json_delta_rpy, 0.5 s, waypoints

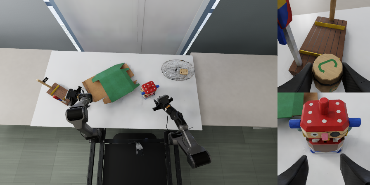R 268 -164 173, 64 41 -65, 52 -85 -2, 45. L 296 536 101, 22 84 -50, 97 -25 2, 42. Camera 0 0 1108, 32 -2 -95, 3 -100 3

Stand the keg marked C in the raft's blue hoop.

{"left": {"position": {"x": 9.9, "y": 31.9, "z": -7.5}, "rotation": {"roll": 0.1, "pitch": 0.3, "yaw": -0.3}, "grip": 0.34}}
